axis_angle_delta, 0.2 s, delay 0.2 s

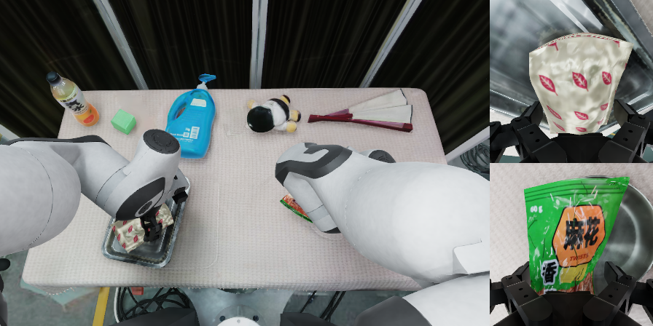R 421 -189 26, 13 18 -97, -53 -82 -22, 85. L 317 262 33, -33 34 -88, -80 -59 7, 85. Camera 181 -10 849, 36 1 -93, 4 -100 1

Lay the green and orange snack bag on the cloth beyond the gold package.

right position: -0.1 0.1 0.5; rotation: 0.80 -0.57 -0.21 0.6
left position: -0.3 -0.2 0.0
